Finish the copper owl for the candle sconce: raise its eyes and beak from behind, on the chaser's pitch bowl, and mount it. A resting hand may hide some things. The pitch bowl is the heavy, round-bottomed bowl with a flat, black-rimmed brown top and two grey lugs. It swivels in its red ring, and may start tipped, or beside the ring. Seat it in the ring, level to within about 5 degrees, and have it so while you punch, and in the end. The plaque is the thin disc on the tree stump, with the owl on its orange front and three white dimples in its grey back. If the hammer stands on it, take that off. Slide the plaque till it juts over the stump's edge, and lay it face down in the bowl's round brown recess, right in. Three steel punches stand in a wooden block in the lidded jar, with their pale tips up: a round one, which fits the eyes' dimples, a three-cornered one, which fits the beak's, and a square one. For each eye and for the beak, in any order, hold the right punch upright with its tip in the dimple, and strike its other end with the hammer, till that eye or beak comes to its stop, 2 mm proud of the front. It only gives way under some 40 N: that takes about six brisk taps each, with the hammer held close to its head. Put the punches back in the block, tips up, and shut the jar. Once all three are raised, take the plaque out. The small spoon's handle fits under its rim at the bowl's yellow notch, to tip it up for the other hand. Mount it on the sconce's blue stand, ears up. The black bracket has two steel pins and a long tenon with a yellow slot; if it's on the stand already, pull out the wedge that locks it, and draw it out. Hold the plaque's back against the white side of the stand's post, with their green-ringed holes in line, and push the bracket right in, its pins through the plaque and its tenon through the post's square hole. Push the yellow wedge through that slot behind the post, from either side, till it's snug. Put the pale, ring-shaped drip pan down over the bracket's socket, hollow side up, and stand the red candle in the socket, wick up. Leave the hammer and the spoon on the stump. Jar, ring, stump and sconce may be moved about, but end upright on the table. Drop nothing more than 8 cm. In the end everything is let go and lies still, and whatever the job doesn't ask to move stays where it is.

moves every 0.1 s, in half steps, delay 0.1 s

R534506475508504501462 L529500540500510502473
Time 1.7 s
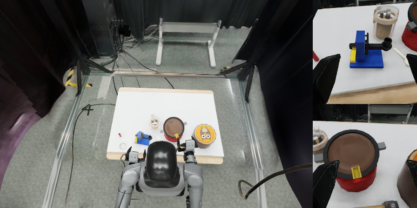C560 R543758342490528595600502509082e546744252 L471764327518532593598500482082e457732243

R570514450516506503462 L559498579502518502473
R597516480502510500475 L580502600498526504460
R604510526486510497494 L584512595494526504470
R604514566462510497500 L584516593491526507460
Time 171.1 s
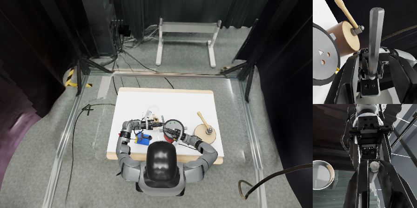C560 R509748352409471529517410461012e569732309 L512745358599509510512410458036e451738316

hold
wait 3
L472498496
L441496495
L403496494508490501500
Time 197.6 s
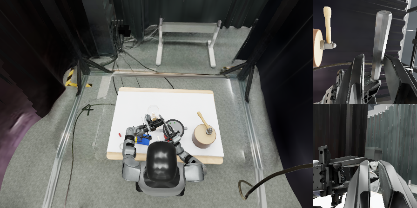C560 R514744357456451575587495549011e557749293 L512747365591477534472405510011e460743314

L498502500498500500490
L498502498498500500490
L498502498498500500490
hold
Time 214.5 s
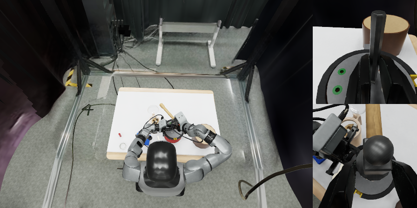C560 R528745361458570558581500558040e580708308 L531767362598518511511500401011e468742317

R496488504 L501498492
R496488504 L498496494
R496488504 L496496496
R497488506 L498496500
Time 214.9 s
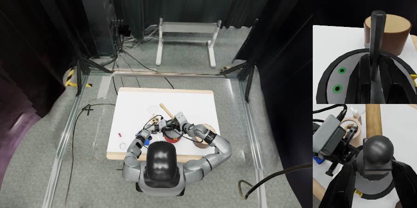C560 R528745361458569558581500558040e580708308 L531767362597518513513500401011e467743316

R498492504 L500498502
R498494504 L500498504
R498496502 L502498506
L504498504
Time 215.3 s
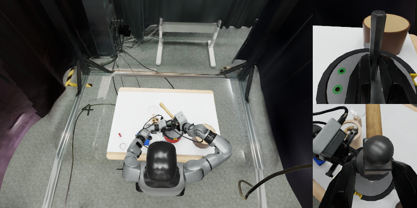C560 R528744361458569559581500558040e580708308 L531767361598518511511501401011e467742317

L506498502
L504498500
hold
hold
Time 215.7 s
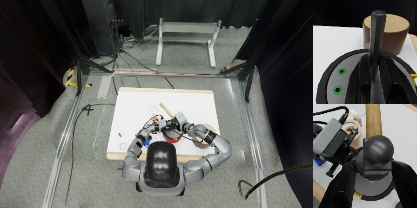C560 R528744361458569559581500558040e580708308 L531767362598518511511500401011e467742317

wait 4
R500506502
R502512502
R502516502
R506518502
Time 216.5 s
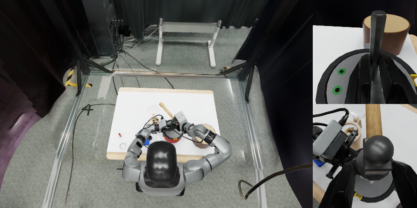C560 R527745361457568560581500558040e580709308 L531767362598518511512500401011e467742317

R504520502
R506520502
R506522502
R506522502
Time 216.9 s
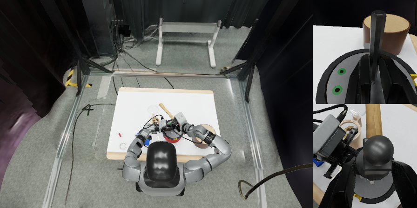C560 R527747362457568560581500558040e580710308 L531767362598518511512500401011e467742317

R506522500
R504520500
R504522500
R502522500e498522498
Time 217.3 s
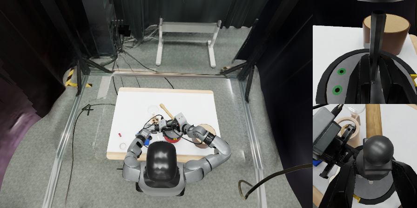C560 R528749362457568560581500558040e580712307 L531767362598518511512500401011e467742317

R504524500e498522498
R504520500
R508520501
R506526500
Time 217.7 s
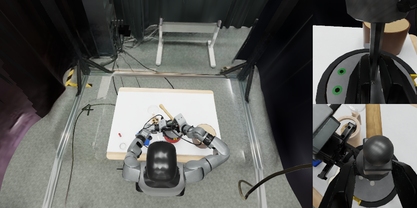C560 R527752362457567561581500558040e579714307 L531767362598518511512500401011e467742317

R506530496
R507536491494500497490
R500500500500500500490
R500500500500500500490
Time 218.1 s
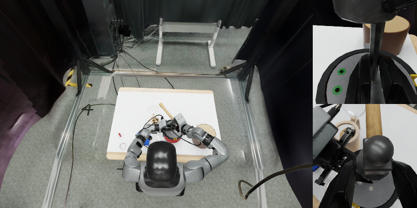C560 R527751364455564563581500558040e579716307 L531767362598518511512500401011e467742317

R500504496
hold
hold
R505488488
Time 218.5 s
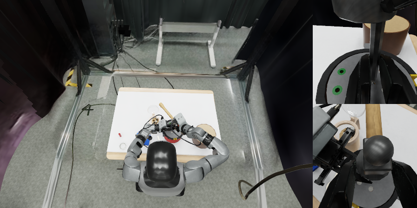C560 R527751364456564563581499558040e580715307 L531767362598518511512500401011e467742317

R512470477
R510474479
R501488486
R496546494
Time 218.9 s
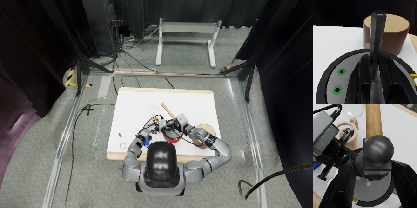C560 R529748362456564564582499557040e581713305 L531767362598518511512500401011e467742317

R500594496 L498500500
R502536500
R511464493495500492490
R514468479487500489490
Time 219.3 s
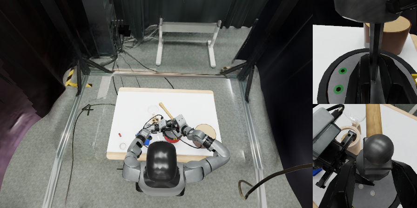C560 R528751363455561565582499558040e580717305 L531767362598518512512500401011e467742317

R495472488
R496542494
R502598496 L502500498
R502536500
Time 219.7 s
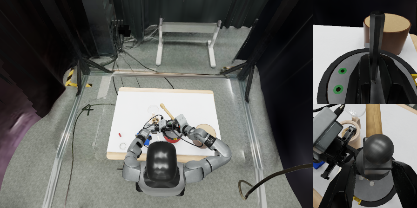C560 R527750362455562564582501557040e581714305 L531767362598519512512500401011e467742317

R511464493495498490490
R514466481487498489490e508452503
R497472490e504472502
R495546492
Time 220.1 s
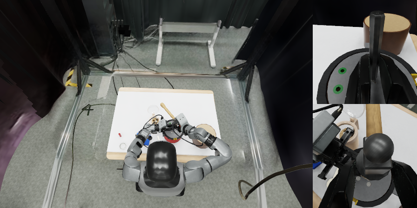C560 R529747362456563564581498558040e581713305 L531767362598519512512500401011e467742317

R499602492 L500502500
R502538498
R514462495495500492490
R516466481487500489490
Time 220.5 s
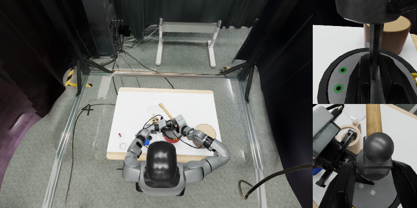C560 R528752363455561565581499558040e580716305 L530768362598518512512501401011e467742317

R495472490
R496544494
R500598496
R502536500
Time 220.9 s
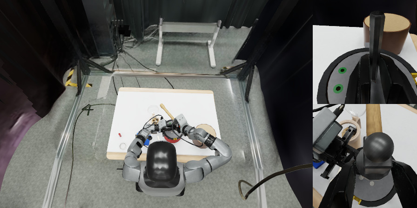C560 R527752362454561564582501558040e581713305 L530768362598518512512501401011e467742317

R512460495497500492490
R514464481489500491490
R497470490
R496544494e498514498
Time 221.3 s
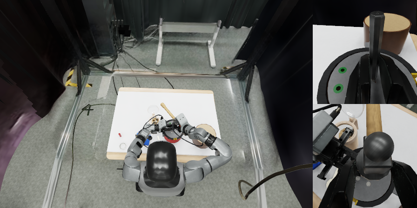C560 R529748362456563564582498557040e581713305 L530768362598518512512501401011e468742317

R500596496e494540497 L500502500
R504538498
R510460495496500494490
R514464481487498491490
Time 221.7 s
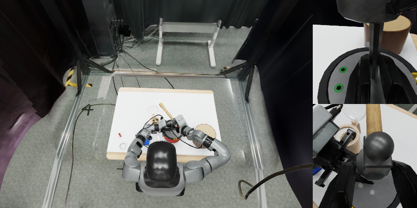C560 R528752363455561565582499557040e580715305 L530768362598518512512501401011e468742317

R493470491
R497546492
R502596496
R502534500
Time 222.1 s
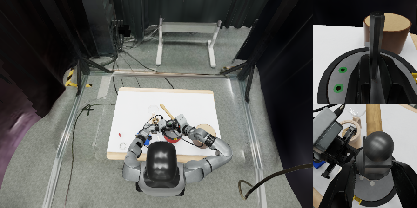C560 R527751361454563563582501558040e581711305 L530768362598518512512501401011e468742317

R512460497497500490490
R515464483489500489490
R495470490
R497546492
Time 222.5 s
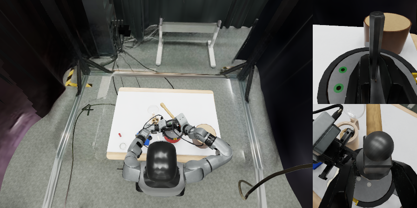C560 R528748362456564563581499558040e581711306 L530768362598518512512501401011e468742317

R502596496
R504534500
R512458495498500494490
R515462483489500491490
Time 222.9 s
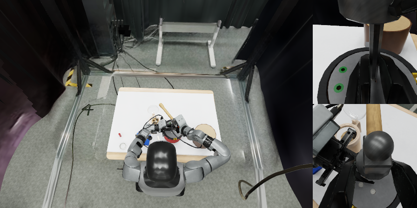C560 R528752363455562564582499558040e580715305 L530768362598518512512501401011e468742317

R495468492
R496544494e498514500
R502598496
R504538500
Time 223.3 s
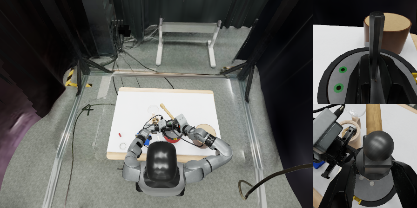C560 R528751361455563563582501558040e581711305 L530768362598518512512501401011e468742317

R510458497
R513460483491500491490
R495470490
R495498492
